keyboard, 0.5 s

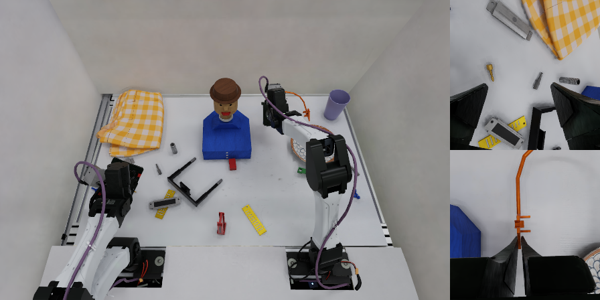R 167 858 688, -4 65 76, 100 0 6, 4. L -358 831 399, -42 59 69, 46 -52 72, 96. Camera 935, -2 85 53, 100 2 0

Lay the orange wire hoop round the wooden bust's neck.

R> a17 r82 w6 i9 e4 j3 x4
